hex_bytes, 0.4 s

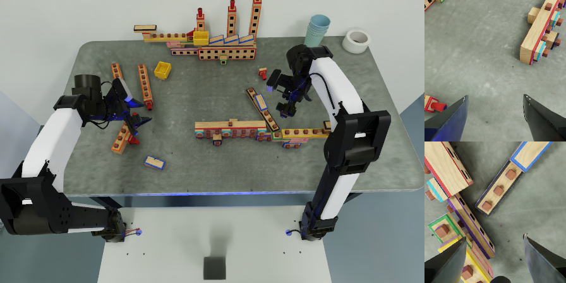R 241 692 500, -5 100 7, 49 -4 87, 54. L -223 644 458, 59 69 43, 49 12 -86, 53. Camera 823, -1 88 48, 100 1 0

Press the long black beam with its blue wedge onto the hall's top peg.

99D8C78BB79C8C3B62623800800800800800800645
